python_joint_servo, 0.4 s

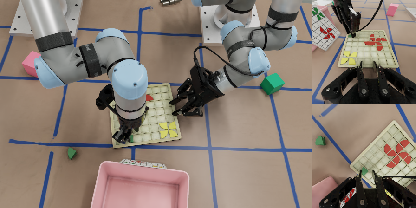R joints 113 -59 99 -130 -91 -211, 522 -14 26, -1 0 -100, -81 59 1, 39. L joints -80 -111 -141 -17 45 90, 420 125 19, 12 -70 -71, -99 -17 0, 39. Camera 866 10 817, -50 6 -87, 0 100 7
right.servo_j([1.966, -1.031, 1.720, -2.266, -1.593, -3.687])
right.gripper.move(0.039)
left.servo_j([-1.394, -1.933, -2.468, -0.297, 0.787, 1.568])
left.gripper.move(0.039)

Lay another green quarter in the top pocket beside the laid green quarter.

right.servo_j([1.967, -1.074, 1.695, -2.199, -1.593, -3.686])
